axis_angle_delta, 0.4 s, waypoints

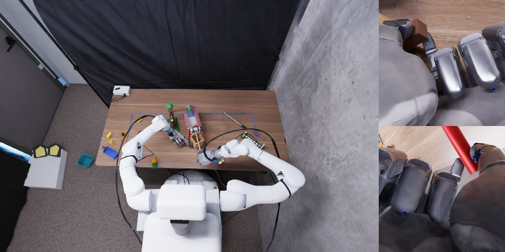R 309 -95 174, 50 15 -85, 17 -98 -7, 13, tips -52 -151 231, -51 -173 232, -28 -145 135, -6 -146 132, 13 -153 122. L 440 -2 86, -76 -65 -7, -1 12 -99, 14, tips -65 156 214, -67 179 216, -37 152 123, -16 154 122, 3 162 113. Camera -103 -32 1455, 46 2 -89, 1 -100 -2

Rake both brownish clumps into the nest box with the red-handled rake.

right position: -1.6 0.0 -0.1; rotation: -0.11 0.62 -0.77 0.1; gripper: 0.6; thumb: 0.0 0.0 0.0; index: 0.0 -0.1 0.0
left position: 0.0 0.0 0.0; gripper: 0.0; thumb: 0.0 0.0 0.0; index: 0.0 -0.1 0.0; ring: 0.0 0.0 0.0
